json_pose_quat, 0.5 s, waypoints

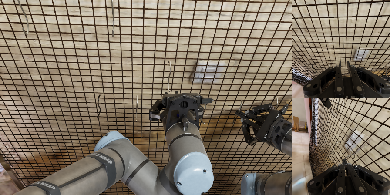R 448 -304 1226, 66 55 -52, 75 -53 40, 4. L 447 -94 1344, 83 5 -55, 5 -100 -1, 24. Camera 9 10 2234, 44 -4 -90, -2 -100 3
{"right": {"position": [0.448, -0.304, 1.226], "rotation": [0.052, -0.725, -0.484, -0.487], "gripper": 0.004}, "left": {"position": [0.447, -0.094, 1.344], "rotation": [0.016, -0.880, -0.020, -0.474], "gripper": 0.024}}

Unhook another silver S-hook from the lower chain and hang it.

{"right": {"position": [0.456, -0.301, 1.221], "rotation": [0.072, -0.707, -0.472, -0.523], "gripper": 0.000}, "left": {"position": [0.460, -0.090, 1.334], "rotation": [0.001, -0.880, -0.010, -0.474]}}
